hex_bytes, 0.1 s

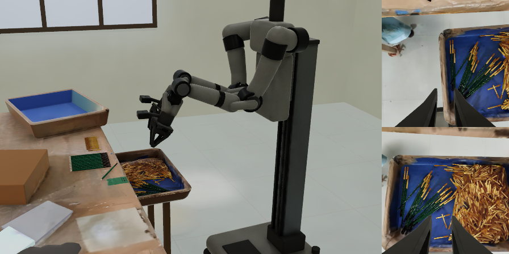R -167 655 1797, -54 82 -18, -34 -1 94, 22. L -145 659 1621, -45 88 -13, -27 0 96, 19. Base. Camera 716, 0 34 94, 100 0 0

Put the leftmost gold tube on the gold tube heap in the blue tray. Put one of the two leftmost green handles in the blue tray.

800800800800800800C3F800800800800800800CA683F806800
